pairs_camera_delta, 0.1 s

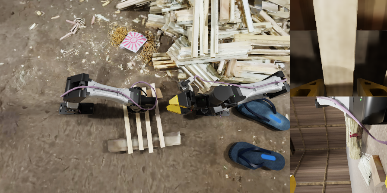R 103 34 697, -99 11 -2, 1 29 96, 91. L -46 75 1004, 0 28 96, 99 -12 3, 35. Camera 1031, 0 -28 -96

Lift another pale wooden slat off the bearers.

R: position x=-1 y=-1 z=-3 rotation rx=+0.1 ry=-0.7 rz=-0.3 grip=+1 | L: position x=-18 y=-3 z=-7 rotation rx=-0.1 ry=-5.8 rz=+1.2 grip=+1
